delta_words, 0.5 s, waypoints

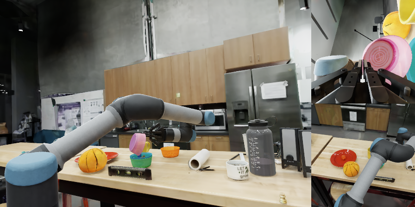R -62 111 970, -91 -16 -38, -14 99 -6, 3. Camera 274, 0 -5 100, 100 8 0

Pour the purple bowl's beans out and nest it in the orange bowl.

R left 3 up 9 near 2 tipleft 1 close 3
